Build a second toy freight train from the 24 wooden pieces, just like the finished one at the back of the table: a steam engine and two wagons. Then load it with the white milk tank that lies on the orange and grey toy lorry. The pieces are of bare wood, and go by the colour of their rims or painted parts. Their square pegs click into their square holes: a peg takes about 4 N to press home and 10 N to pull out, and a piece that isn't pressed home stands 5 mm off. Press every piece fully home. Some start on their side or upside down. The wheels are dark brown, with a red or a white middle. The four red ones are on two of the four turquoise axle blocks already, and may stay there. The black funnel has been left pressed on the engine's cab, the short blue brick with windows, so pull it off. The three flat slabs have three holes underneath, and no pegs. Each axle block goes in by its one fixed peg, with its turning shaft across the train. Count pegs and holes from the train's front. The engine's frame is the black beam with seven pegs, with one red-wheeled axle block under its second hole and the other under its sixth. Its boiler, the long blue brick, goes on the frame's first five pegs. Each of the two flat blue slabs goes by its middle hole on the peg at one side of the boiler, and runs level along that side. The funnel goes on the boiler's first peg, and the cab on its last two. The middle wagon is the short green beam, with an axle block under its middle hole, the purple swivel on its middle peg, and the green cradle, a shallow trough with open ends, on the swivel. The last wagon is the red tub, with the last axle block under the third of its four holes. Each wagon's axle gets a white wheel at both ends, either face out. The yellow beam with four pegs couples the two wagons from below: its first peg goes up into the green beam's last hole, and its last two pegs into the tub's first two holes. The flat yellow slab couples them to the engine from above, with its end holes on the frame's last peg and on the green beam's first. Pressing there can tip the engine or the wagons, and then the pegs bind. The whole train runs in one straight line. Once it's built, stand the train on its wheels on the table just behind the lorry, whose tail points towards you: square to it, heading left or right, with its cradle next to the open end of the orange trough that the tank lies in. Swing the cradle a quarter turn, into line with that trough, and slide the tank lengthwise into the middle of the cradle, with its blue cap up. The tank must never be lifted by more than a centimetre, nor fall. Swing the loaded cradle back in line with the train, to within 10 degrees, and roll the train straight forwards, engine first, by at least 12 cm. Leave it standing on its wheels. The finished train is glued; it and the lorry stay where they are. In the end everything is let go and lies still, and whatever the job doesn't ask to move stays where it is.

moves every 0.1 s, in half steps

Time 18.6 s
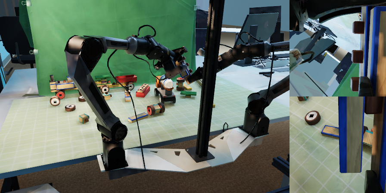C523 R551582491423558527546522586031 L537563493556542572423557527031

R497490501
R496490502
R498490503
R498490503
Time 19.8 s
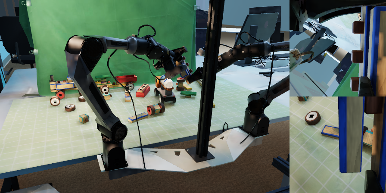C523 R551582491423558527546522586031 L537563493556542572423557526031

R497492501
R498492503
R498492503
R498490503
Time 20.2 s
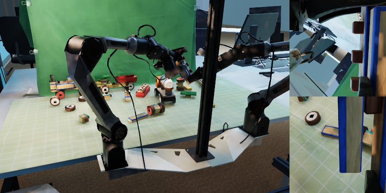C523 R551581491423558527546522586031 L537563493556542572423557526031

R499490502
R499492502
R498492503
R497492501
R499492502 L500498500
R498492503 L500496500
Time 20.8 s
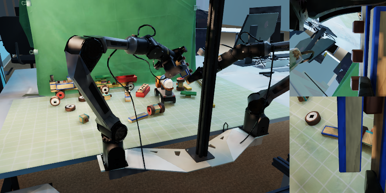C523 R551581491423558527546522586031 L537562493556542572423557527031

R498492503 L502498501
R497492501 L501500503
R497492501 L502500504
R499492502 L502502504
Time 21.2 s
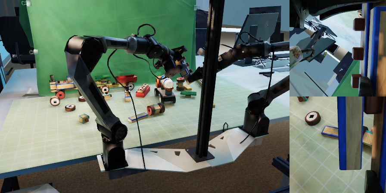C523 R551581491423558527547523586031 L537562493555541572423558526031

R498492503 L504504505
R498492503 L506506506
R497492501 L508506507
R497492501 L508508507
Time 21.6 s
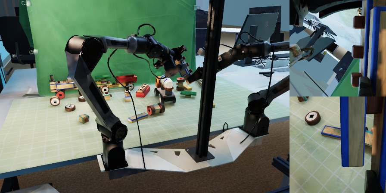C523 R551581491423558527546522586031 L537562494555541573422557526031

R497492501 L509508505
R498492503 L507506504
R498492503 L508506502
R498492503 L508504502
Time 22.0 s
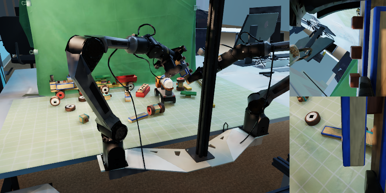C523 R551581492423558527547523586031 L537562494555542573422557526031

R497492501 L508504502
R497492501 L508504502
R497492501 L508504502
R498492503 L509504501
R498492503 L509504501
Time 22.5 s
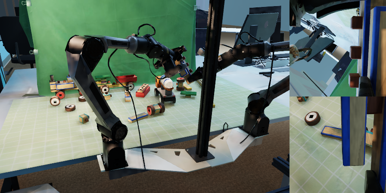C523 R551581492423558527547522586031 L537562494555542573422557526031

R497492501 L508504502
R497492501 L508504502
R497492501 L511504502
R497492501 L511504502
R497492501 L506504497
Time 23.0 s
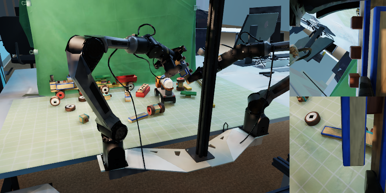C523 R551581492423558527547523585031 L537562494555542573422557525031

R497492501 L505502491
R498492503 L502500489
R498492503 L497500485
R497492501 L494500483
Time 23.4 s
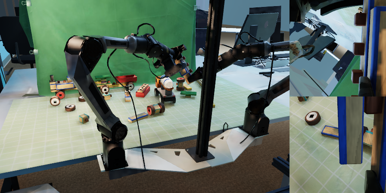C523 R551581491423558527546522586031 L536560493555540573423558526031

R497492501 L492504482
R499492502 L495510485
R498492503 L497514489
R498492503 L501516491
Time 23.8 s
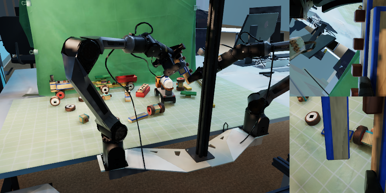C523 R551581491423558527546522586031 L535559492555540573423558526031

R497492501 L502516492
R497492501 L504516493
R497492501 L503514495
R498492503 L503514495
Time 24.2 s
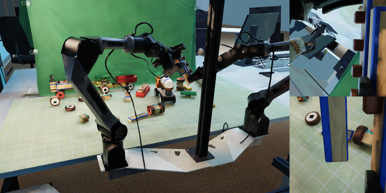C523 R551581491423558527547523585031 L535560492555540573423558526031

R498492503 L503514495
R498492503 L502514497
R497492501 L503514495
R497492501 L503514495
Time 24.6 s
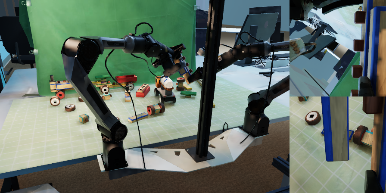C523 R551581491423558527546522586031 L535560492555540573423558526031

R498492503 L502514497
R498492503 L500514496
R497492501 L502514497
R497492501 L502514497
